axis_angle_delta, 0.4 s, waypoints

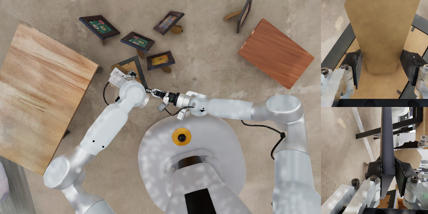R 386 114 192, 53 81 -25, 26 13 96, 17. L 473 169 191, 22 18 -96, 56 -83 -2, 46. Camera 467 -19 1162, -20 8 -98, -31 -95 -1

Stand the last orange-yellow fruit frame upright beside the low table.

right position: 0.0 0.0 0.1; rotation: 0.78 -0.59 -0.24 0.1; gripper: 0.0
left position: -0.2 -0.1 0.3; rotation: 0.28 -0.60 -0.75 0.4; gripper: 0.1
